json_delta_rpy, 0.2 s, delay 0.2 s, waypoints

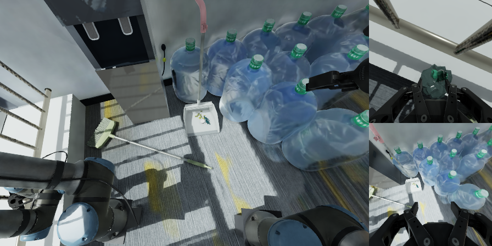R 381 -375 726, 49 1 -87, 2 -100 0, 88. L 65 703 203, -15 30 -94, 73 68 10, 61. Camera 75 -31 1065, 47 7 -88, 7 -100 -5

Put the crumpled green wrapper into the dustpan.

{"left": {"position": {"x": 1.3, "y": -3.1, "z": 13.6}, "rotation": {"roll": 0.0, "pitch": 0.0, "yaw": -0.4}, "grip": 0.23}}
